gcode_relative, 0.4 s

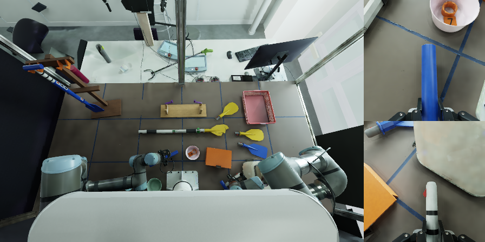R 51 -400 58, 15 -25 -95, -84 -54 1, 22. L 237 137 54, 9 -20 -97, -90 -44 0, 29. Camera 152 -4 1276, 32 0 -95, -2 -100 -1

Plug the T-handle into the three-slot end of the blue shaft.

T1 G91 G1 X61.7 Y28.1 Z49.6 A1.8 B4.5 C24.4 S0.5
T2 G91 G1 X82.0 Y-23.2 Z80.9 A-0.4 B11.8 C-7.9 S0.0
